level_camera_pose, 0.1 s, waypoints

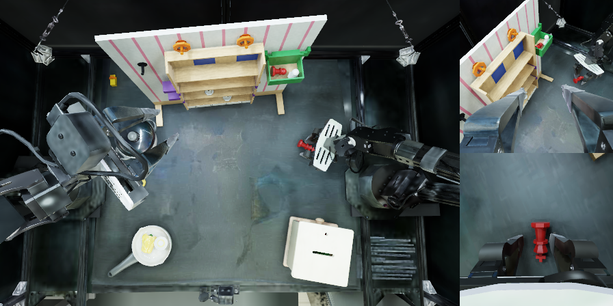R 253 838 105, -28 96 -1, 42 13 90, 35. L -95 397 82, 71 44 55, 61 1 -79, 39. Camera 855, 1 99 11, 100 -1 0
R563709276472596499542513590035 L476599270571544555561501421039

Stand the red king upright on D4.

R564710276474596498540513591031 L476599270570544556561502421039
